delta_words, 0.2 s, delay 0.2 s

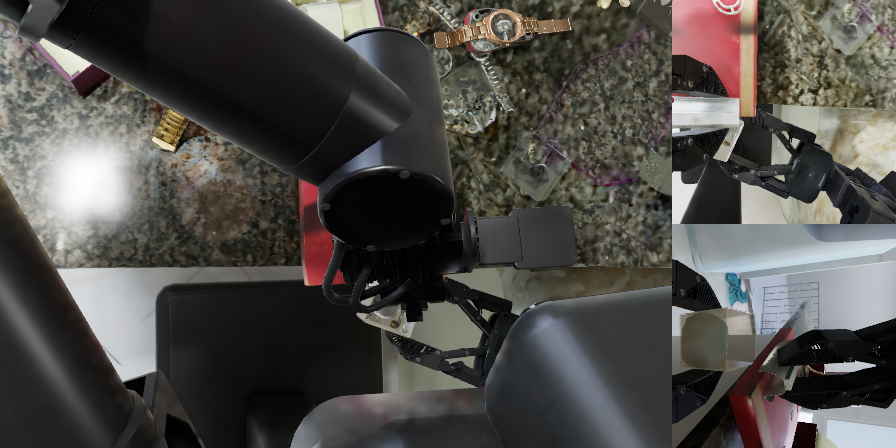R 239 731 -41, -91 22 35, 36 0 93, 57. L 229 651 0, 34 93 -10, 4 -12 -99, 32. Camera 693, 22 97 8, 98 -22 0

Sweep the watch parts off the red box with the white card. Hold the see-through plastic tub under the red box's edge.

R right 2 near 1 tipaway 0 close 42 L right 1 up 15 away 18 tipaway 0 close 32
